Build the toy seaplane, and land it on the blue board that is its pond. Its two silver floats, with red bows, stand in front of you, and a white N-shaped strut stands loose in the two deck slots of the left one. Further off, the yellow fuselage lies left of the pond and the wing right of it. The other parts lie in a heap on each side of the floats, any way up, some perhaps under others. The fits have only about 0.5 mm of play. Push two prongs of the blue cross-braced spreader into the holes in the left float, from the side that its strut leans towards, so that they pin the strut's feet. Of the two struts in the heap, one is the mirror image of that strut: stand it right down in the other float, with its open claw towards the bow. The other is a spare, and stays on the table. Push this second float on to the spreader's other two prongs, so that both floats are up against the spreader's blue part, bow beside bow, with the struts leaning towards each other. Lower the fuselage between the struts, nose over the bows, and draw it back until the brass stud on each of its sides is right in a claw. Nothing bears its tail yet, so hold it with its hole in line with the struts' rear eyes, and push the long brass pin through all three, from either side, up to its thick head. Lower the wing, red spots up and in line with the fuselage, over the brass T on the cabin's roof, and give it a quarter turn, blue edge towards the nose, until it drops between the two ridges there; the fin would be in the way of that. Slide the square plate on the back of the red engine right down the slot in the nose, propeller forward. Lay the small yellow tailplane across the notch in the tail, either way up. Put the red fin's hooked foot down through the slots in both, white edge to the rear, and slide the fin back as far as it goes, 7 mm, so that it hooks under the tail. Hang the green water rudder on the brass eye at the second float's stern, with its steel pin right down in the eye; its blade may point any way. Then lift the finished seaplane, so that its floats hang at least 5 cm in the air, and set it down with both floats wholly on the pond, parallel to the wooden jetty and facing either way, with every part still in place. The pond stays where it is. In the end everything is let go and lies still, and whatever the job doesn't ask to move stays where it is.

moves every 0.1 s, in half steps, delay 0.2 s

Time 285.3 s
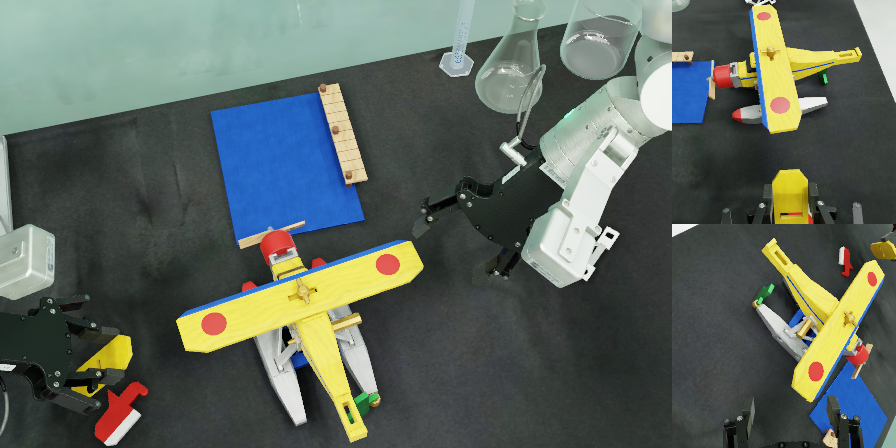C558 R524672347440578484424450543070e609587303 L447679323570570517525500403033e396602238

R513506498477526502500 L545472488495500517490
R514508501480524500500 L558464486494498521490
R512506502484520499500 L556464486495500517490
R512506500486518499500 L557472488494500519490
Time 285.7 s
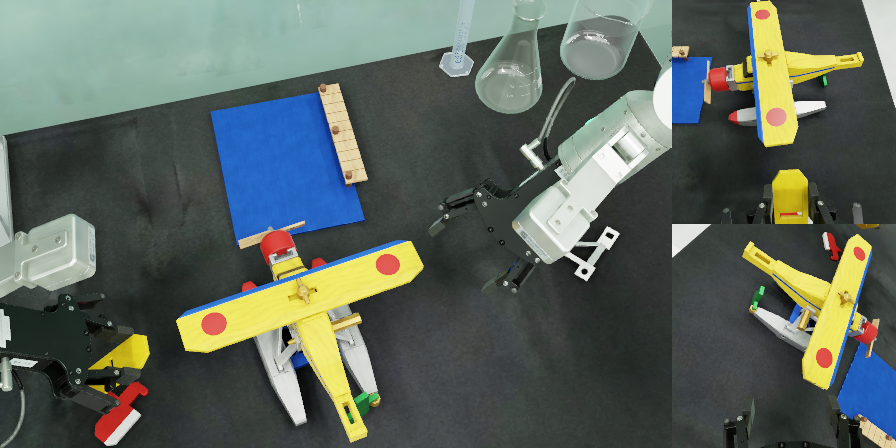C558 R528674347437576483434460564070e612591302 L453676322562576517527498404033e396599238

R514506501484520499500 L563476489494498523490
R514508499484518499500 L568474486494502521490
R513508498484518499500 L567480490494500521490
R514508499482520499500 L572488493494498523490
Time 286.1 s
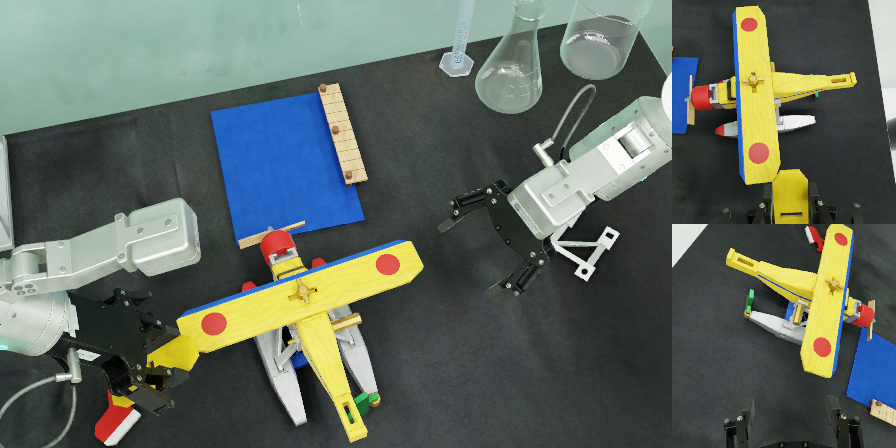C558 R529675347435574483443467575070e613592301 L462671320551585514530498405033e396595241

R514508499482518499500 L575490492494500521490
R514508501482518499500 L574496494494500521490
R514508501482518499500 L574502496494500521490
R514508501482518499500 L578504494494500521490
